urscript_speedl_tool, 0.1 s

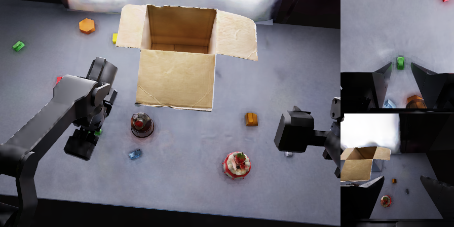R 262 461 182, 6 63 78, 100 2 -9, 85. L -202 719 244, -20 98 7, 30 0 95, 43. Camera 747, 0 93 37, 100 0 0

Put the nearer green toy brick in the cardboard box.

speedl(in_tool([0.000, 0.000, 0.000, 0.00, 0.00, 0.00]), a=5) # right
rq_move(0) # right
speedl(in_tool([0.006, 0.004, 0.015, 0.00, 0.00, 0.00]), a=5) # left
rq_move(123) # left
